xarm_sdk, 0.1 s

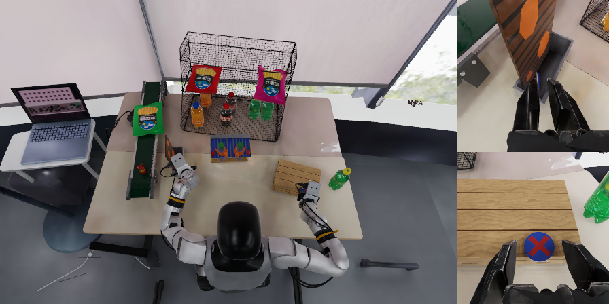R 283 -323 82, 77 -24 -60, -29 -96 1, 49. L 396 242 100, 69 43 -58, 56 -83 5, 10. Camera -146 44 1126, 51 -2 -86, -1 -100 2
right.set_servo_cartesian([282.8, -322.9, 81.7, 179.1, -53.2, -16.1])
right.set_gripper_position(510)
left.set_servo_cartesian([395.8, 242.5, 99.8, 174.9, -54.2, 38.1])
left.set_gripper_position(106)

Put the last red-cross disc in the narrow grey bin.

right.set_servo_cartesian([283.0, -321.9, 75.0, 179.5, -53.1, -16.2])
right.set_gripper_position(521)
left.set_servo_cartesian([390.1, 240.8, 107.6, 174.7, -53.7, 38.2])
